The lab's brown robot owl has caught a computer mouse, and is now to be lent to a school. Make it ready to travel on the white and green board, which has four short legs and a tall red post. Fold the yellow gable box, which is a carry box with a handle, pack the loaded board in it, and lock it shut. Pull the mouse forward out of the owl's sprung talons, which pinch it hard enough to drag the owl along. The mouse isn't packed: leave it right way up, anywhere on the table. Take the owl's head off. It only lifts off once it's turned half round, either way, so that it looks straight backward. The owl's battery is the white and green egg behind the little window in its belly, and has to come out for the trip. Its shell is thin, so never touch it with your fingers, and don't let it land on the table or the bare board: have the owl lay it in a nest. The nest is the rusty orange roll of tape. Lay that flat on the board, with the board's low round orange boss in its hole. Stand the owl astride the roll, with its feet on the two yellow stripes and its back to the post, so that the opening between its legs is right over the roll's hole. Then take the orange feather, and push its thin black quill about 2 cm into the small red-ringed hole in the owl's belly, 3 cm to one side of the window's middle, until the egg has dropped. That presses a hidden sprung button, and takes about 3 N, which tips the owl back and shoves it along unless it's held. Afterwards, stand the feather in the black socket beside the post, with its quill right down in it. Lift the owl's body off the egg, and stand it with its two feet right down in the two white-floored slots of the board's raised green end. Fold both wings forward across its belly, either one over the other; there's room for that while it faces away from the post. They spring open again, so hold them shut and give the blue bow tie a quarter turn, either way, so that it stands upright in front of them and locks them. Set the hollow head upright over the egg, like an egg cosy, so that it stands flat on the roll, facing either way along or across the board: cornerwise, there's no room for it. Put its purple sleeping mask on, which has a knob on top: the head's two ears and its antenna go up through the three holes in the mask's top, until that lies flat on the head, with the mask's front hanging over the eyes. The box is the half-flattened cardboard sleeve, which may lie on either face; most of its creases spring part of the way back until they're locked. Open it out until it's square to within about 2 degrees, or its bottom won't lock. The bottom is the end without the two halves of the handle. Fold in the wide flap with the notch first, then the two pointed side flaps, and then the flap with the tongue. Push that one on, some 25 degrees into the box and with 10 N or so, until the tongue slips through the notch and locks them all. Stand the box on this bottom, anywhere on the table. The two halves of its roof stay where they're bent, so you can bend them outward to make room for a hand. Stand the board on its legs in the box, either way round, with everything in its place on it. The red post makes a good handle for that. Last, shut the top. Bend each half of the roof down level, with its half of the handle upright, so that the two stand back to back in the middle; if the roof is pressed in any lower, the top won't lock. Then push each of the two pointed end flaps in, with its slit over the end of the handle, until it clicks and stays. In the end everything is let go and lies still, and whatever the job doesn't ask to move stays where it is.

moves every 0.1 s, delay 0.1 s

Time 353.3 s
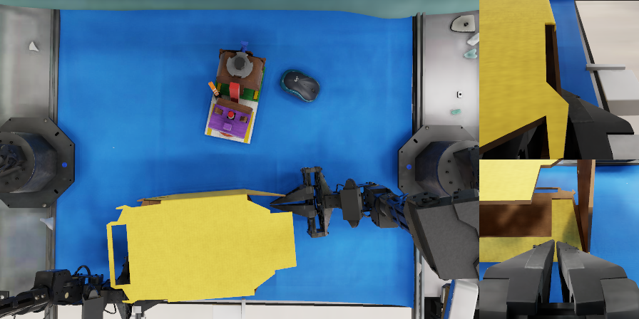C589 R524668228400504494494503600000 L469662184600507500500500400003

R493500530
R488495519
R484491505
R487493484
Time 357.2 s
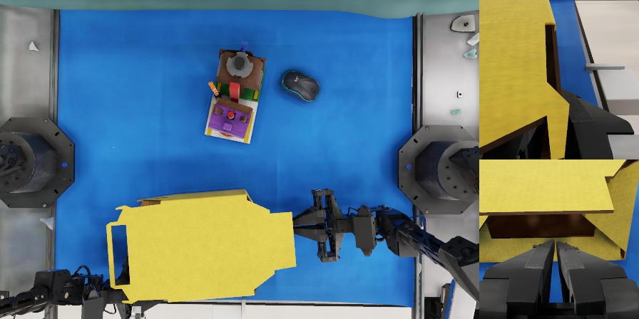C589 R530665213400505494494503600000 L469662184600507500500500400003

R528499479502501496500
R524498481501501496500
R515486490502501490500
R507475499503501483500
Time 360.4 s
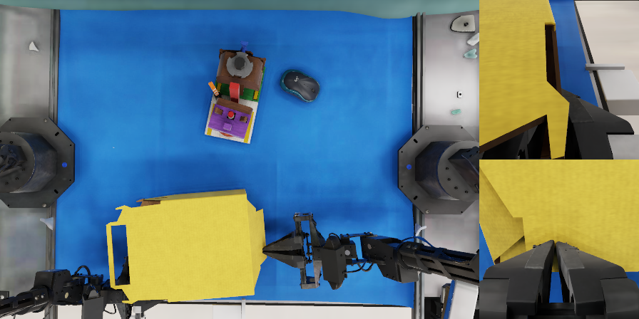C589 R518667201403523493493502600000 L469662184600507500500500400003

R475503503500500507500
R474501504500500507500
R474499503499501508500
R475497503499501508500
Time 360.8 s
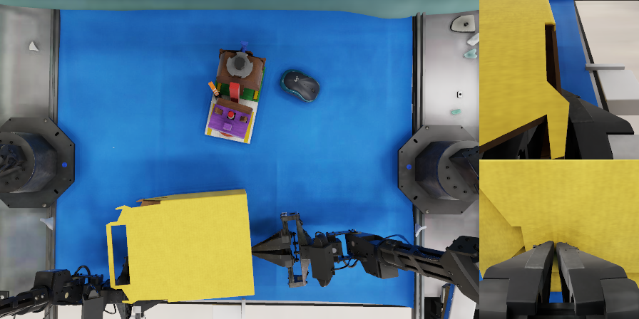C589 R512668201402516491492502600000 L469662184600507500500500400003

R482498503499501505500
R487499503500501503500 L502500502
R490499505 L502500503
R491499504 L502500503
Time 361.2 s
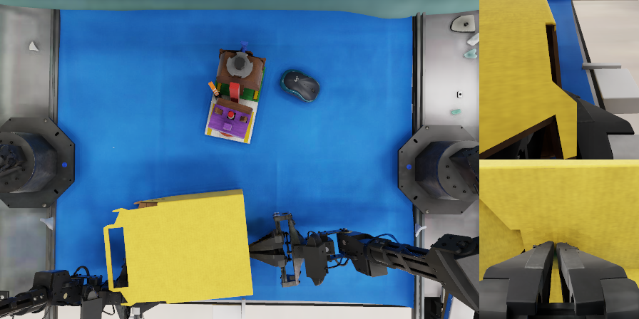C589 R508667200401511491491502600000 L469662184600507499499500400003

R501502505500502498500 L502500502
R511505506501502494500 L502500502
R520504505501502491500 L502500503
R525500501501501491500
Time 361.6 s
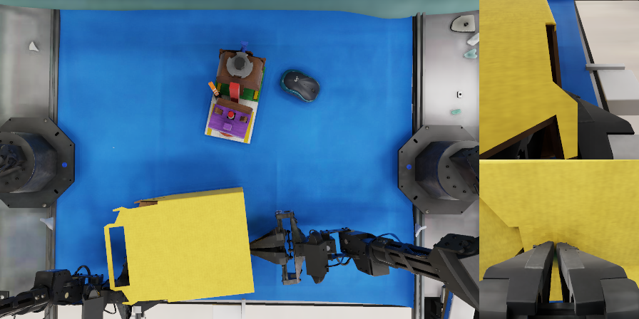C589 R510668202401515493493502600000 L470662185600507500500500400003

R528499499501501493500 L498500498
R528500501501501495500 L498500497
R524500502 L498500497
R519501502 L498500498
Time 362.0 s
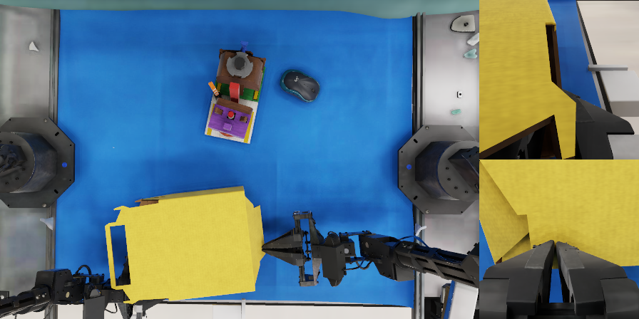C589 R520668202403523494494502600000 L470662185600507501501500400003

R516501502 L498500498
R513501502 L498500497
R511501502 L498500498
R509501502 L497500498
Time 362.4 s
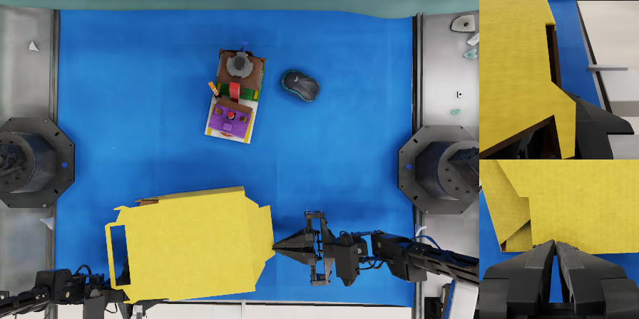C589 R526668202403523494495502600000 L470662185600507501501500400003

R509501502 L498500498
R508501501 L498500498
R509501501 L498500497
R506501501 L498500497
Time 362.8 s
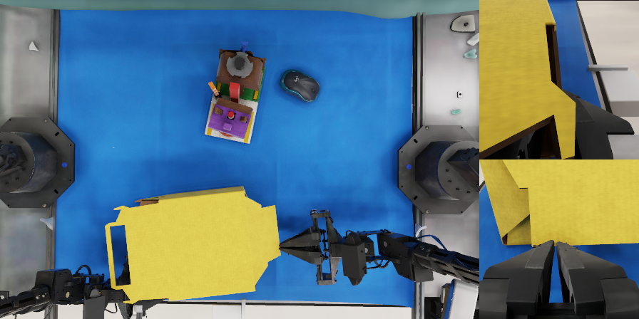C589 R529668203403523494495502600000 L470662185600507501501500400003

R503501501 L498500497
L498500497
L498500498
L498500498
L498500498
L498500498
L498500498
L498500498
L498500497
L498500498
L498500498
L498500498
L498500498
R502493501500500499500 L498500498
R504484502500499498500 L498501498
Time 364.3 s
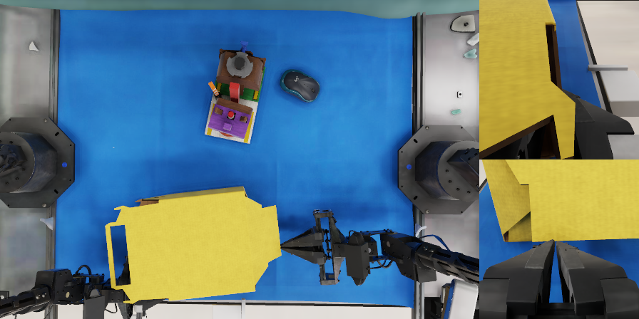C589 R530667203403524494495502600000 L470662185600507501501500400003

R498481503501498495500 L498500498
R491482504501498493500 L498500498
R486487506502498492500 L498500498
R484490507501499493500 L498500498
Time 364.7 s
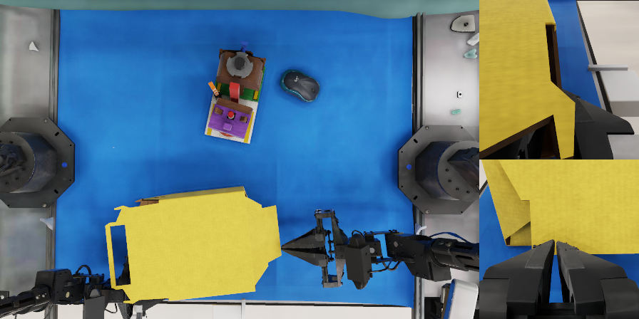C589 R529663204405531493492501600000 L470662185600507501501500400003

R487497502500499497500 L498500498
R491504499 L498500498
R489508496499499503500
R486509496499500504500
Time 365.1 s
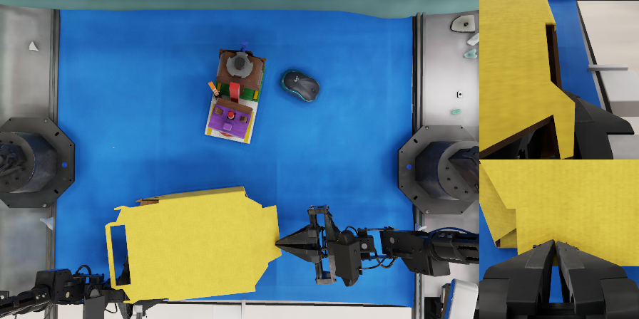C589 R526663205407535492492500600000 L470662185600507501501500400003

R483508497499500505500
R482506497499500506500 L498500498
R481504497499500506500 L499500498
R481503498499500506500
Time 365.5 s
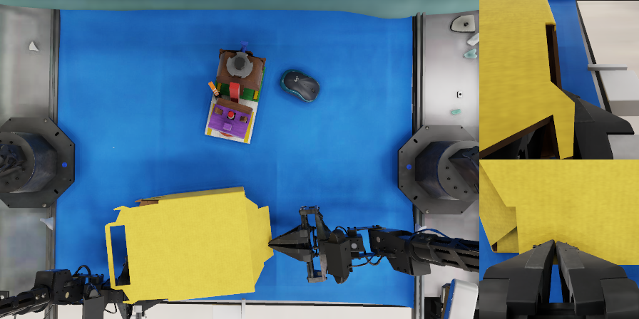C589 R522667204405530491491500600000 L469662185600507500500500400003

R480501498499500506500
R480501499499501506500
R479499499498501506500
R479498499498501507500
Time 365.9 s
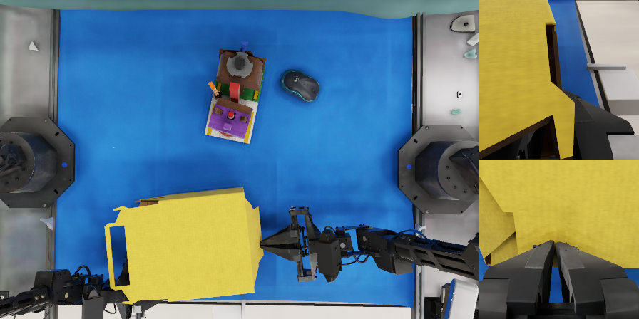C589 R517668204404525491491500600000 L469662185600507500500500400003

R479496499498501507500
R480494498499501507500
R480492499499501507500
R483492500499500506500
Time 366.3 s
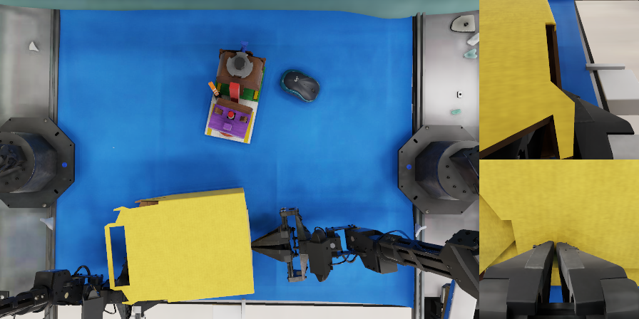C589 R512669203402519491491500600000 L469662184600507500500500400003

R485492500499500506500
R488493500499501504500
R487491501499501504500 L502500502
R486490501499501505500 L502500503
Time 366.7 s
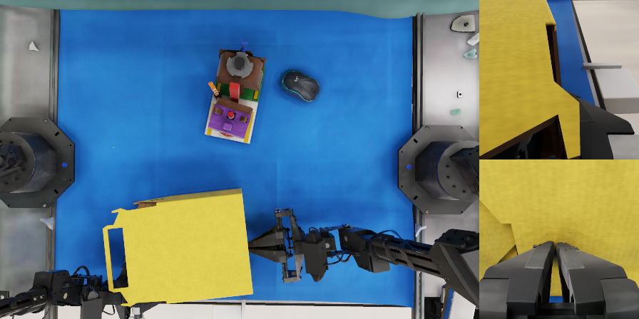C589 R509668202402515491491500600000 L469662184600507499499500400003

R485489501498501505500 L502500503
R485488500498501506500 L502500503
R488489501499501505500 L501500503
R491489500499500504500 L502500503
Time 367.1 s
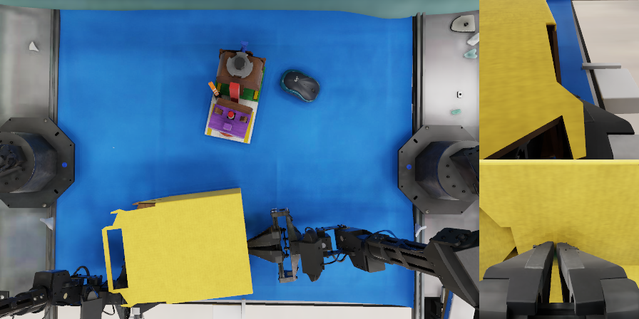C589 R507668202401513491491501600000 L469662184600507499499500400003

R492492501 L502500503
R493492500 L501500503
R493491500499501503500 L502500503
R493492501 L502500503
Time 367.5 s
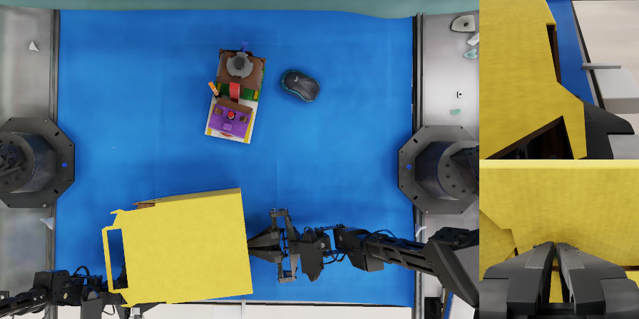C589 R506667203401512491491501600000 L469662184600507499499500400003

R493492501499501503500 L502500503
R493492501 L502500503
R493492500 L501500503
R493492500 L502500503
R493492500 L501500503
R494492500 L502500503
R494492500 L501500503
R494493500 L502500502
R493491500 L501500503
R494492500 L501500502
R494492500 L501500502
R502494501 L502500503
R511497502 L501500503
R521499503 L501500503
R528502502
R531502500
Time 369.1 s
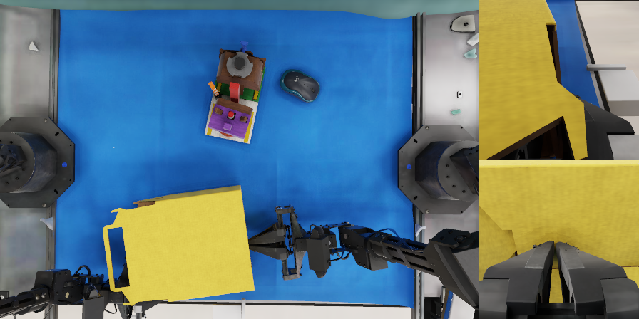C589 R510667204401509492492501600000 L470662185600507500500500400003

R530501501 L498500498
R526500501 L498500498
R516499501 L498500498
R513498500 L498500498
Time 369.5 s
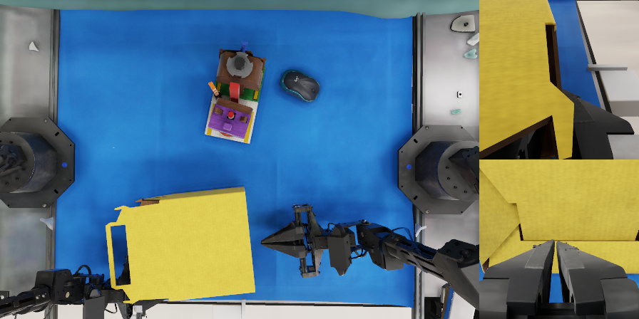C589 R520668205401510492492501600000 L470662185600507500500500400003

R513497501 L498500498
R513497500 L498500498
R511497499 L498500498
R510497499 L498500499
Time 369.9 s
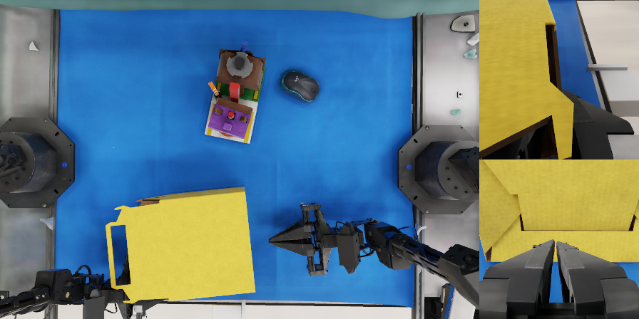C589 R524668206401510492492500600000 L470662185600507500500500400003

R509497500
R510498499
R509497499
R506497498
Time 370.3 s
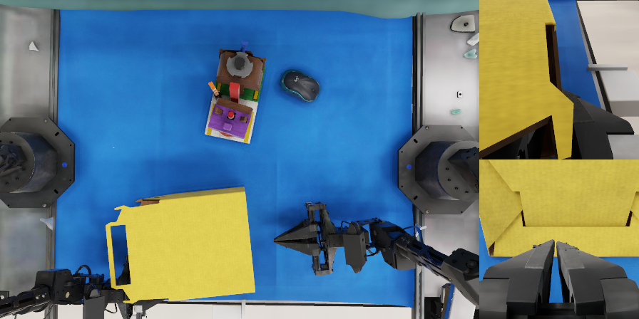C589 R527668206401509492492501600000 L470662185600507500500500400003

R504498499
R502498499 L499500498
R501497499
R501498499
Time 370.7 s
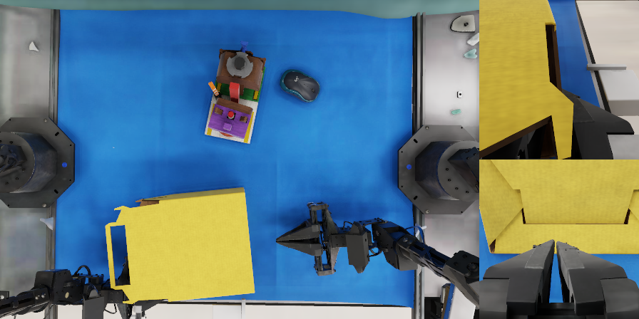C589 R528668206401509492492501600000 L469662185600507500500500400003

R501498499
R501498499
R501498499
R501498499
R501498499
R501498499
R501498499
R501497499
R511483500 L501480501493502502499
R520468501 L502458501485505504499
R516451500 L502443502480507505499
R509444499 L504440505480507506499
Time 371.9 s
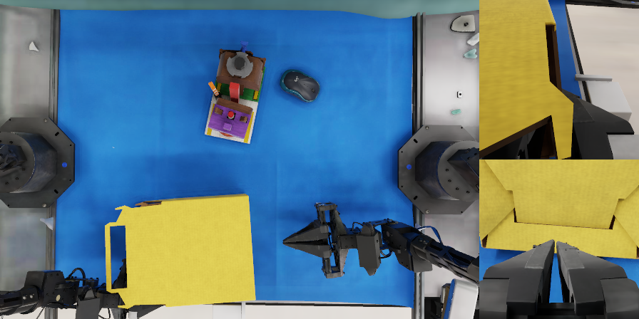C589 R531661206401509492492501600000 L469655184599510495496490401003

R502442502499500499500 L504446507481507507499
R501444501 L503452507482508507499
R499455505495498494500 L502458507483510508499
R497465509491496491500 L503460507483511508499
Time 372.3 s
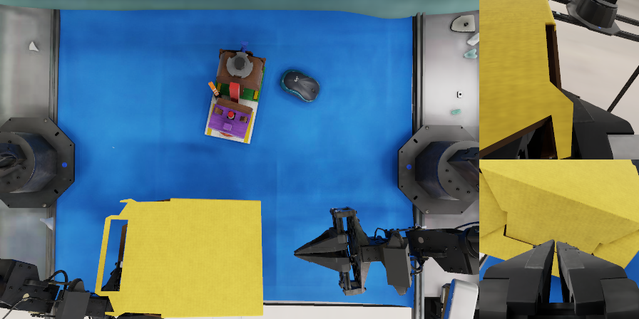C589 R533641206401510490491503600000 L471636185597516483489465407003

R493472515489496488500 L502463507485512509499
R492476518489495486500 L503465507487512510499
R491475518491495485500 L503468508490513512499
R490473518494495485500 L503469508492515513499
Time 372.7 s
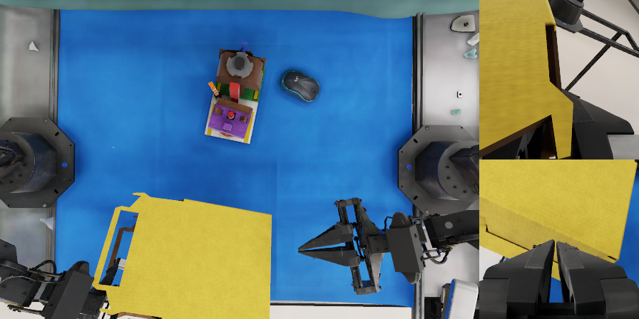C589 R533631212404523483487518598000 L472624188591523466483446417003

R489471518498496485500 L504470508495515514499
R489472518502497484500 L506470508499514515499
R489471518505498483500 L506475508503513516499
R489471519506498482500 L505478507505513516499
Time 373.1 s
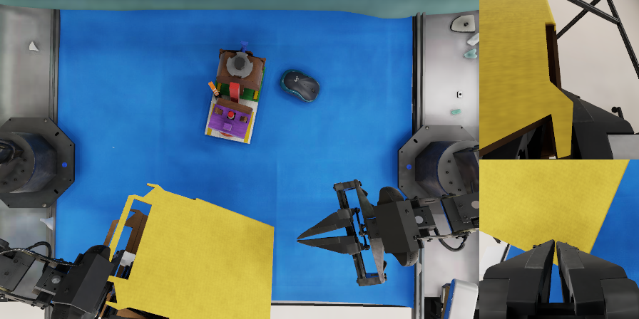C589 R531623218412541477487525596000 L474616191578537450481438424003

R489472521510499482500 L505484507509511516499
R490472521510500482500 L505487508512509515499
R490475519510502481500 L505492508513508515499
R491476518511503481500 L506498509514507516499
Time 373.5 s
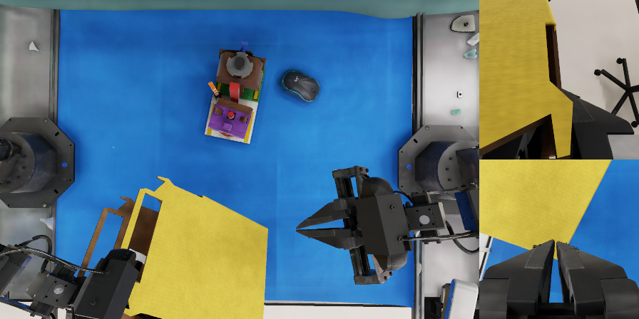C589 R529615224424563481490518598000 L475612193562557446483442420003

R491477518511503481500 L506502508514505516499
R491478518511504481500 L506504507514504516499
R491478518511506481500 L506506507514504516499
R491479518511507482500 L506509507514503516499
